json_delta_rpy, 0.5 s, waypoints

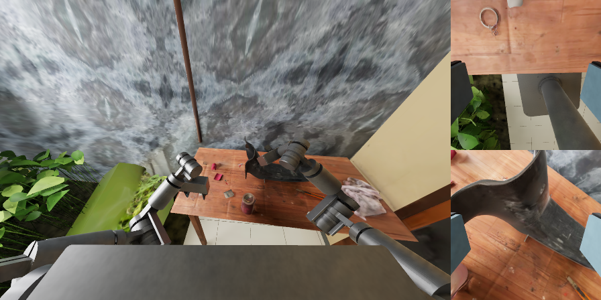R 557 -221 292, 61 6 -79, 40 -89 23, 82. L 417 156 152, 5 -1 -100, -14 -99 0, 82. Base. Camera 69 1 765, 76 0 -65, 0 -100 0

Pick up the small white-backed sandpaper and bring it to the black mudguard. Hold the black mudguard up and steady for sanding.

{"right": {"position": {"x": 0.1, "y": 0.1, "z": -0.1}, "rotation": {"roll": 0.0, "pitch": 0.0, "yaw": 0.1}}, "left": {"position": {"x": 0.1, "y": -0.1, "z": 0.0}}, "base": {"forward": 22.5, "left": -11.0, "turn_left": 1.4}}
